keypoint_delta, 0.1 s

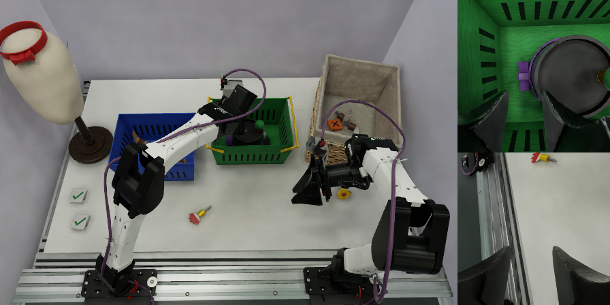R 177 775 358, -94 35 1, 19 49 85, 43. L 1 816 612, 2 70 72, 100 1 -3, 34. Camera 941, 0 85 53, 100 0 0

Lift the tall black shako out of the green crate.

R500500500499498496501502504 L503503498489493510498491507
